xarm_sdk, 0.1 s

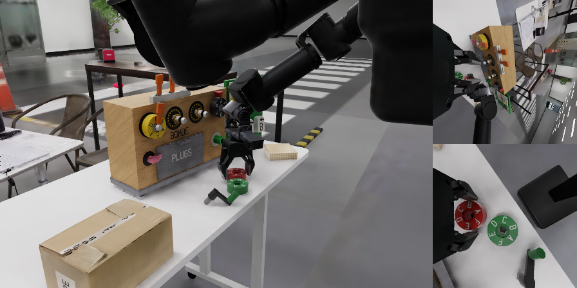R 439 -118 16, 0 1 -100, 50 86 1, 76. L 447 64 370, 57 -54 -62, -51 -82 25, 36. Camera -128 780 500, 55 -76 -33, -81 -58 0
right.set_servo_cartesian([439.5, -117.6, 16.2, 179.4, -0.5, 149.8])
right.set_gripper_position(609)
left.set_servo_cartesian([447.5, 63.7, 369.9, 157.8, -48.3, -14.9])
left.set_gripper_position(287)

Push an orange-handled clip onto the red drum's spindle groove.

right.set_servo_cartesian([440.1, -118.1, 16.3, 179.6, -0.1, 149.8])
right.set_gripper_position(539)
left.set_servo_cartesian([447.5, 63.7, 369.8, 157.7, -48.3, -14.9])
left.set_gripper_position(276)
